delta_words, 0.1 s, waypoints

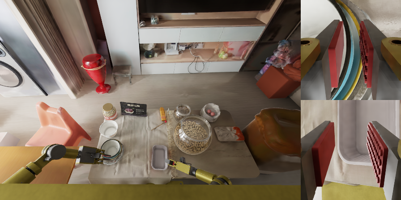R 124 893 255, -56 69 45, 76 65 -5, 27. L -281 912 286, 57 80 17, 1 20 -98, 13. Base. Camera 1022, 0 75 66, 100 0 0

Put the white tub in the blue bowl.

R left 1 near 1 close 1 L left 10 up 20 away 10 tipnear 1 ccw 1 tipleft 1 open 9 B500500500
